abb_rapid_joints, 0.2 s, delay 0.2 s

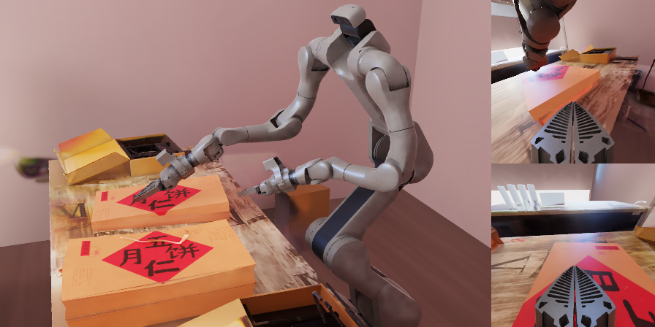R joints -47 -17 -5 -92 25 -35 -16, 693 -315 78, 83 -11 -54, -13 -99 0, 0. L joints 58 23 68 -110 -3 23 22, 310 -237 71, 62 -65 -43, -76 -64 -13, 0. Base. Camera 982 1627 919, -33 -88 -34, -94 35 0
T_ROB_R: MoveAbsJ [-46.6,-16.7,-5.4,-91.6,25.4,-35.2,-16.1], vmax, fine, tool0;
T_ROB_R: g_MoveTo 0.0;
T_ROB_L: MoveAbsJ [58.4,22.7,67.6,-110.3,-2.8,23.0,21.7], vmax, fine, tool0;
T_ROB_L: g_MoveTo 0.0;
Set_base [0.0,0.0,0.0];

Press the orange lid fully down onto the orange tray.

T_ROB_L: MoveAbsJ [58.1,22.3,67.6,-109.1,-2.9,22.2,21.6], vmax, fine, tool0;
Set_base [-0.2,0.1,0.0];
